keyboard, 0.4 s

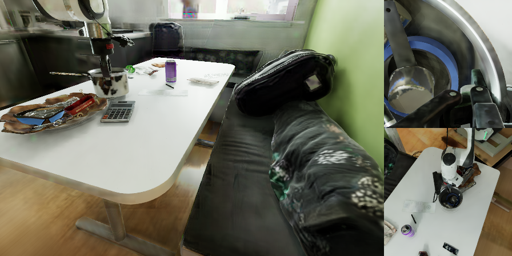R -342 237 771, 0 100 -2, 30 -2 -95, 8. Camera 321, 2 50 87, 100 -3 0

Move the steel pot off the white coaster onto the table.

> r21 w1 x7
